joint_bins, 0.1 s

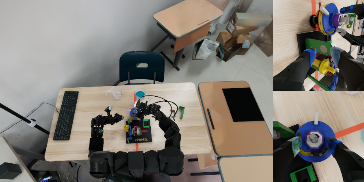R joints 50 12 -62 34 26 44 -9, 392 -2 100, 24 66 -71, 94 -35 0, 47. L joints -20 -20 6 63 -69 -11 71, 336 98 119, 29 -73 -62, -2 -65 76, 28. Camera -87 -10 1242, 50 0 -87, -3 -100 -2

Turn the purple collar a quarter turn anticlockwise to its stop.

128 128 128 128 128 128 128 133 136 122 130 135 128 104 128 78
